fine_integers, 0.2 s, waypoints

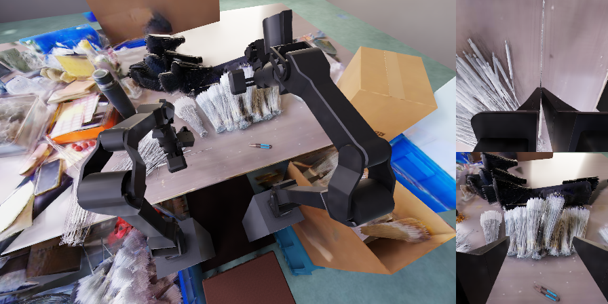R 350 -198 294, 79 -3 -62, -2 -100 2, 86. L 296 120 54, -1 1 -100, -100 -6 1, 0. Camera -72 29 621, 49 -17 -85, -33 -95 -1
35039,-19830,29424,28005,-200,13645,8600,29607,11985,5388,22845,-21506,-205,0

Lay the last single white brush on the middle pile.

35039,-19830,29424,27986,-188,13661,8600,31355,15466,8506,24603,-19268,119,0
